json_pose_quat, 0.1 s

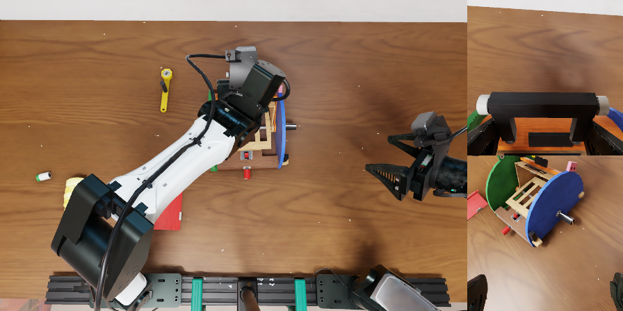R 254 -244 231, 49 69 -53, 71 -67 -21, 83. L 441 18 172, 78 1 -62, 4 -100 4, 56. Camera 63 34 786, 32 0 -95, 1 -100 0
{"right": {"position": [0.254, -0.244, 0.231], "rotation": [0.274, -0.821, -0.301, -0.400], "gripper": 0.083}, "left": {"position": [0.441, 0.018, 0.172], "rotation": [0.009, 0.901, 0.028, 0.433], "gripper": 0.056}}

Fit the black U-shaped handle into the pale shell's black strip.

{"right": {"position": [0.254, -0.244, 0.232], "rotation": [0.275, -0.821, -0.300, -0.401]}, "left": {"position": [0.434, 0.021, 0.153], "rotation": [-0.009, 0.901, 0.024, 0.433], "gripper": 0.045}}
